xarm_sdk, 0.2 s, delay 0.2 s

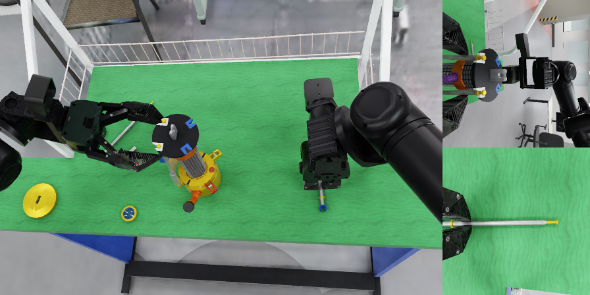R 432 -235 31, -1 -1 -100, 11 -99 1, 6. L 442 36 217, -4 -96 -26, -100 5 0, 57. Camera 160 -200 874, 38 19 -91, 10 -98 -16
right.set_servo_cartesian([432.0, -235.5, 30.8, 179.5, 0.6, 6.1])
right.set_gripper_position(57)
left.set_servo_cartesian([442.1, 36.2, 216.9, -179.9, -74.8, -92.8])
left.set_gripper_position(515)

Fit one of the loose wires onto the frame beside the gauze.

right.set_servo_cartesian([430.7, -234.3, 36.9, 179.7, 0.5, 6.1])
right.set_gripper_position(0)
left.set_servo_cartesian([442.2, 36.3, 216.9, -179.8, -74.8, -92.8])
left.set_gripper_position(148)
